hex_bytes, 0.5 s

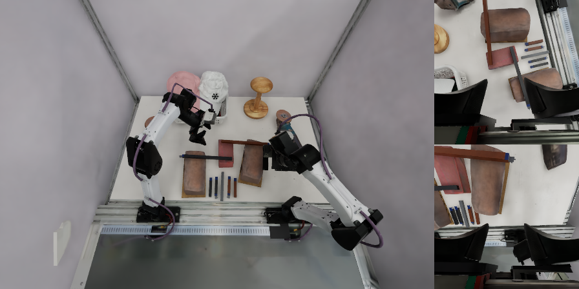R 244 767 347, 2 88 48, 100 0 -4, 86. L -56 758 503, 74 66 -17, -22 -1 -98, 86. Camera 964, -1 86 51, 100 1 0

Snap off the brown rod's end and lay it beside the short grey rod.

done
